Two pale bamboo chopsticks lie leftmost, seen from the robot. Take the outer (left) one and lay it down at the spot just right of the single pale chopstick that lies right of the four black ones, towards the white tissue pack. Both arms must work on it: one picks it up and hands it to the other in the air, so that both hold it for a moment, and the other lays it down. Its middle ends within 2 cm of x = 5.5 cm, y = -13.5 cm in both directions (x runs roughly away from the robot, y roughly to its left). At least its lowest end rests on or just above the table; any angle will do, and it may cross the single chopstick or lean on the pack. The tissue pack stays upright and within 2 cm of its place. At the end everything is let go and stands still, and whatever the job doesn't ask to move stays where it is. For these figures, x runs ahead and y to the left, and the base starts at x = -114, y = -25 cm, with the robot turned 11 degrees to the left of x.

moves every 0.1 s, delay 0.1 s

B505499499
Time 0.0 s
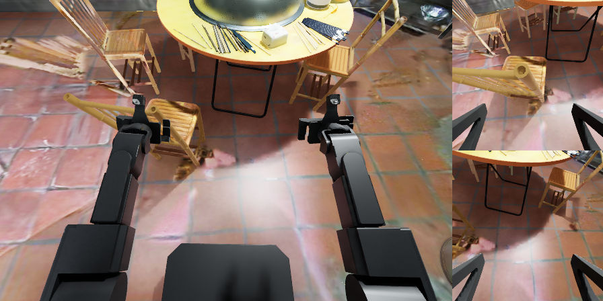C561 R576629350510553584599486497099e581607233 L442632351494554584599513499099e434607234

L503500500 B510498499
L503501500 B515497500
L503501500 B518496500
L503500501 B520495500
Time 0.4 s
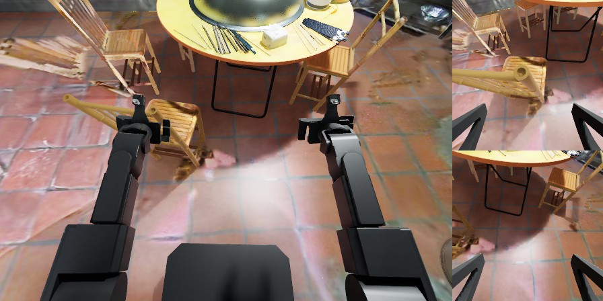C561 R576629350510553584599486497099e581607233 L442632351494554584599513499099e434607234

L502500501 B520495500
B520495500
B520495500
B521495500
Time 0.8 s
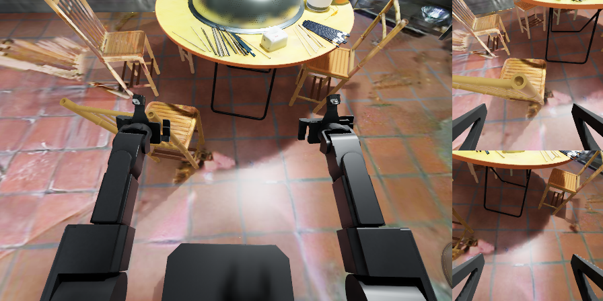C561 R576629350510553584599486497099e581607233 L442632351494554584599513499099e434607234

B521495500
B521495500
B520495500
B520495500
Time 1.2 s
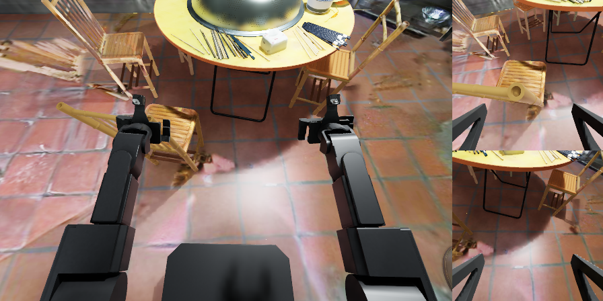C561 R576629350510553584599486497099e581607233 L442632351494554584599513499099e434607234

B520495500
B520495500
B520495500
B520495500
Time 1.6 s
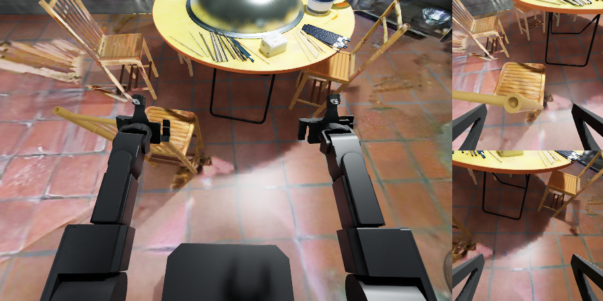C561 R576629350510553584599486497099e581607233 L442632351494554584599513499099e434607234

B520495500
B520495500
B521495500
B521495500
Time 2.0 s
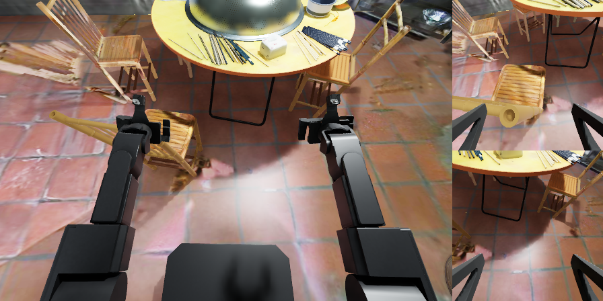C561 R576629350510553584599486497099e581607233 L442632351494554584599513499099e434607234

B521495500
B520495500
B520495500
B520495500
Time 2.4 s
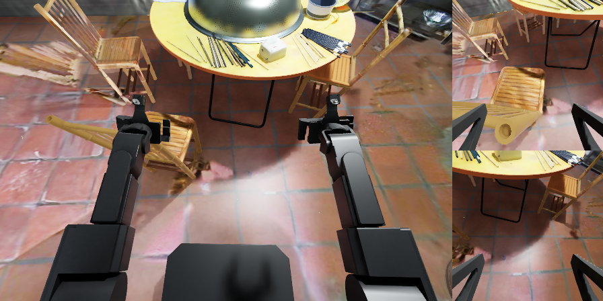C561 R576629350510553584599486497099e581607233 L442632351494554584599513499099e434607234

B520495500
B520495500
B520494500
B520494500
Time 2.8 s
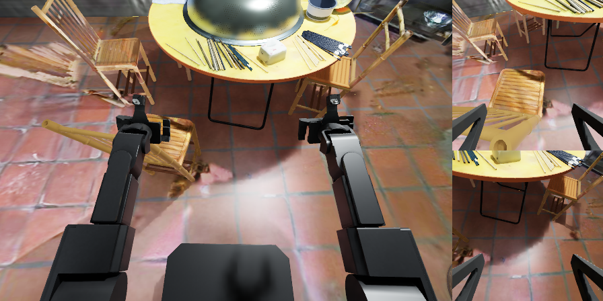C561 R576629350510553584599486497099e581607233 L442632351494554584599513499099e434607234

B521494500
B521495500
B521495500
B521495500
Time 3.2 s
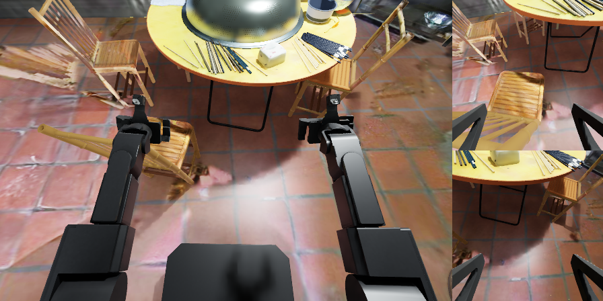C561 R576629350510553584599486497099e581607233 L442632351494554584599513499099e434607234

B520495500
B520495500
B520495500
B520495500
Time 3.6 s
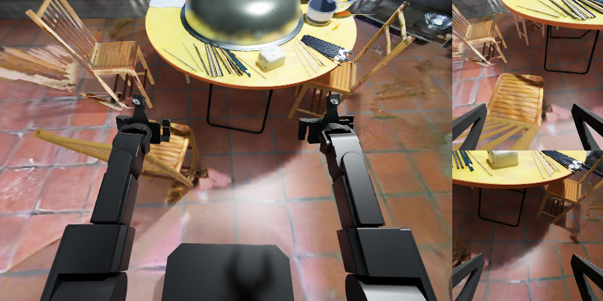C561 R576629350510553584599486497099e581607233 L442632351494554584599513499099e434607234

B520495500
B520495500
B520495500
B520495500
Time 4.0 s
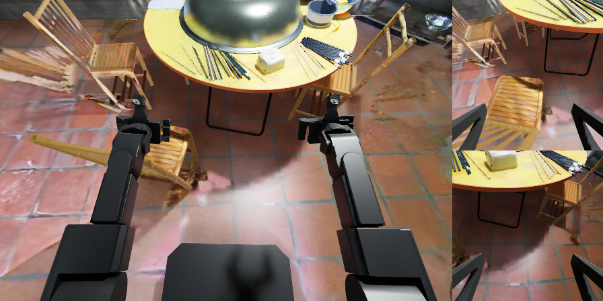C561 R576629350510553584599486497099e581607233 L442632351494554584599513499099e434607234

B520495500
B520495500
B521495500
B521495500
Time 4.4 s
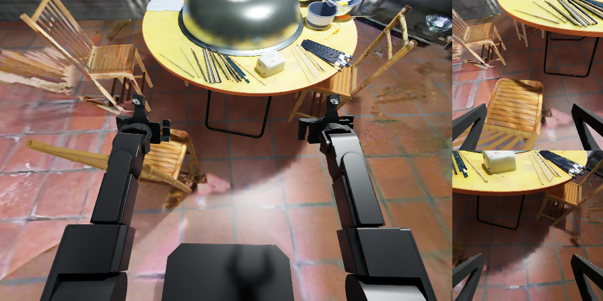C561 R576629350510553584599486497099e581607233 L442632351494554584599513499099e434607234

B521495500
B521495500
B520495500
B520495500
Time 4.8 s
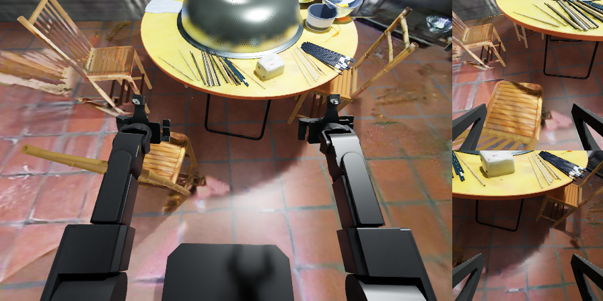C561 R576629350510553584599486497099e581607233 L442632351494554584599513499099e434607234

B520495500
B520495500
B520495500
B520495500
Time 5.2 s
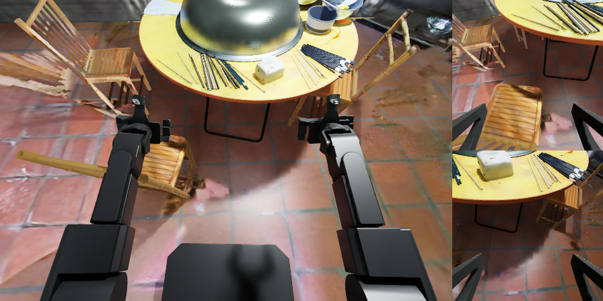C561 R576629350510553584599486497099e581607233 L442632351494554584599513499099e434607234

B520495500
B520495500
B520495500
B520495500
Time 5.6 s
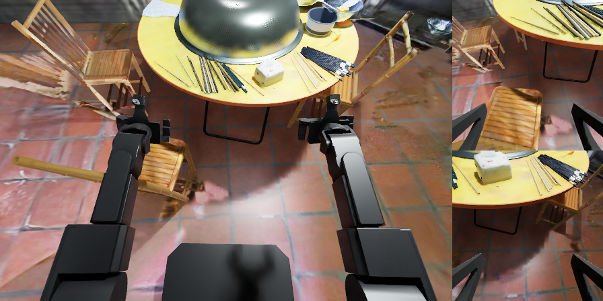C561 R576629350510553584599486497099e581607233 L442632351494554584599513499099e434607234

B521495500
B521495500
B521494500
B521494500
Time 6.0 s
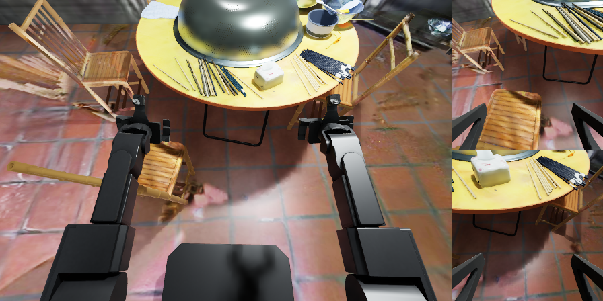C561 R576629350510553584599486497099e581607233 L442632351494554584599513499099e434607234

B520494500
B520495500
B520495500
B520495500
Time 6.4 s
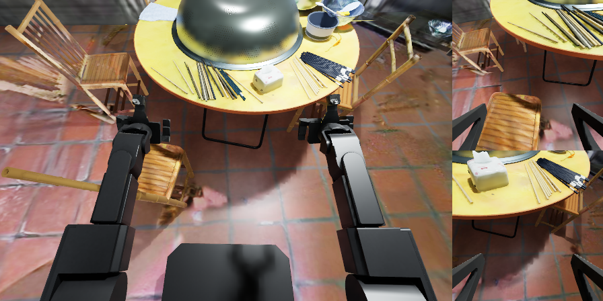C561 R576629350510553584599486497099e581607233 L442632351494554584599513499099e434607234

B520495500
B520495500
B520495500
B520495500
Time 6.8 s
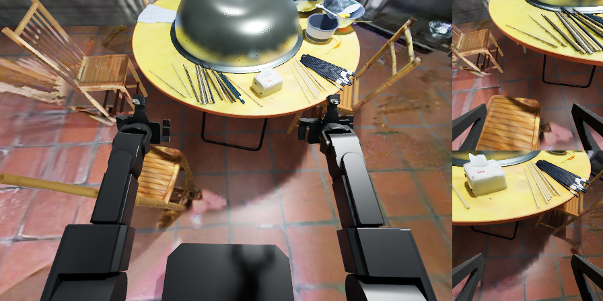C561 R576629350510553584599486497099e581607233 L442632351494554584599513499099e434607234

B520495500
B520495500
B521495500
B521495500
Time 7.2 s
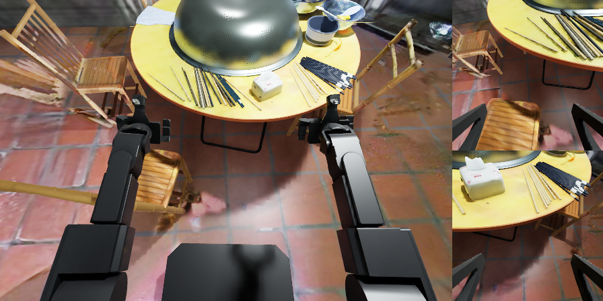C561 R576629350510553584599486497099e581607233 L442632351494554584599513499099e434607234

B521495500
B521495500
B520495500
B520495500
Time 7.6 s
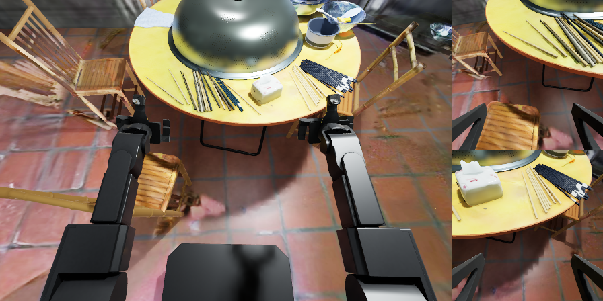C561 R576629350510553584599486497099e581607233 L442632351494554584599513499099e434607234

B520495500
B520495500
B520495500
B520495500
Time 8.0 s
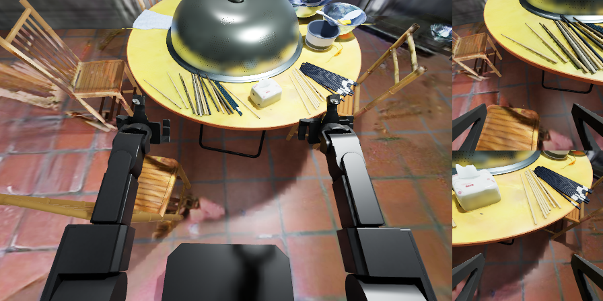C561 R576629350510553584599486497099e581607233 L442632351494554584599513499099e434607234

B520495500
B520495500
B520495500
B521495500
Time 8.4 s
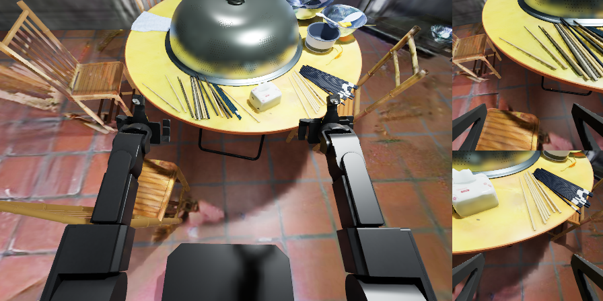C561 R576629350510553584599486497099e581607233 L442632351494554584599513499099e434607234

B521495500
B521495500
B521495500
B520495500
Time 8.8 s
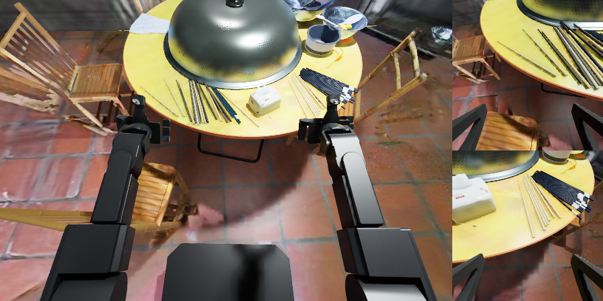C561 R576629350510553584599486497099e581607233 L442632351494554584599513499099e434607234

B520495500
B520495500
B520494500
B520494500
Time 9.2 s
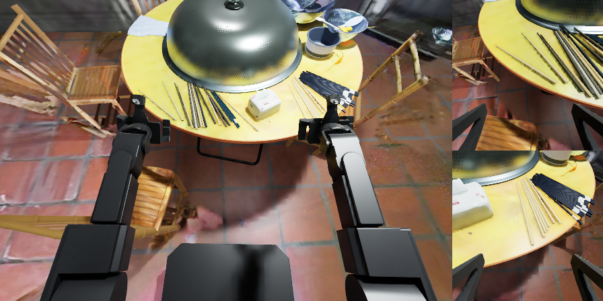C561 R576629350510553584599486497099e581607233 L442632351494554584599513499099e434607234

B520494500
B520495500
B520495500
B521495500
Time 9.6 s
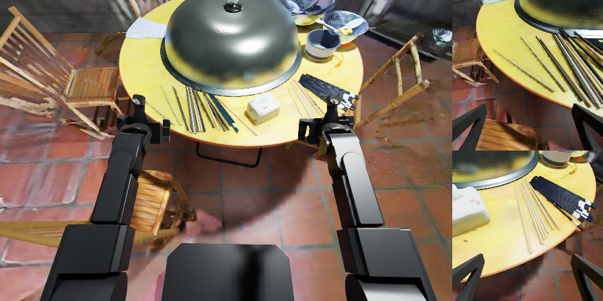C561 R576629350510553584599486497099e581607233 L442632351494554584599513499099e434607234

B521495500
B521495500
B520495500
B520495500
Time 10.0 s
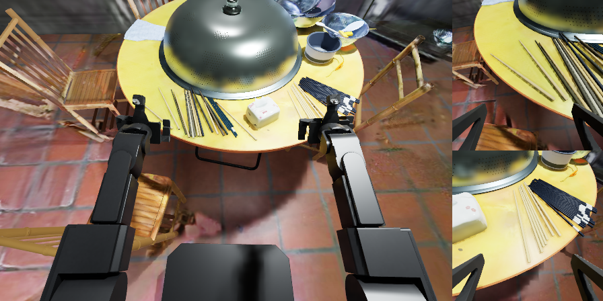C561 R576629350510553584599486497099e581607233 L442632351494554584599513499099e434607234

B520495500
B520495500
B520495500
B520495500
